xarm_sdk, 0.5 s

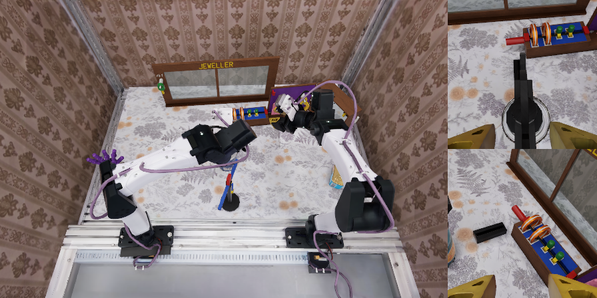R 374 -166 248, 52 73 -45, 85 -46 25, 33. L 274 12 282, 76 -1 -65, -1 -100 1, 34. Camera -172 -22 947, 50 4 -86, 2 -100 -4
right.set_servo_cartesian([374.4, -166.1, 247.6, 151.3, -59.2, 86.9])
right.set_gripper_position(302)
left.set_servo_cartesian([273.8, 12.4, 281.7, 179.5, -49.5, 0.0])
left.set_gripper_position(313)

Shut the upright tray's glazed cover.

right.set_servo_cartesian([316.6, -108.2, 283.9, 180.3, -60.1, 82.9])
right.set_gripper_position(309)
left.set_servo_cartesian([273.8, 12.3, 281.5, 179.5, -49.5, 0.0])
left.set_gripper_position(309)
